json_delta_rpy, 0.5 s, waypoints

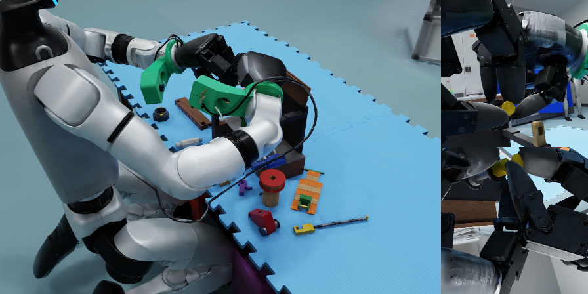R 313 -68 214, 5 62 -78, 32 73 61, 20, tips 7 72 125, 4 101 118, -42 46 51. L 300 -59 213, 34 -62 -71, -8 73 -68, 9, tips -3 -83 125, -4 -98 121, -46 -48 60. Camera -94 -681 655, 41 67 -62, 85 -53 0

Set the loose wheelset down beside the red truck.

{"right": {"position": {"x": -0.4, "y": 2.7, "z": -6.7}, "rotation": {"roll": -0.5, "pitch": 0.3, "yaw": -0.2}, "grip": 0.00, "thumb": {"thumb_x": 0.6, "thumb_y": 3.2, "thumb_z": -1.0}, "index": {"index_x": 0.5, "index_y": -1.8, "index_z": -0.6}, "middle": {"middle_x": 0.0, "middle_y": 0.0, "middle_z": -0.1}}, "left": {"position": {"x": -0.2, "y": 0.0, "z": 0.3}, "rotation": {"roll": -0.2, "pitch": 0.1, "yaw": 0.0}, "grip": 0.00, "thumb": {"thumb_x": 0.0, "thumb_y": 0.1, "thumb_z": 0.0}, "index": {"index_x": 0.0, "index_y": -0.1, "index_z": 0.1}}}
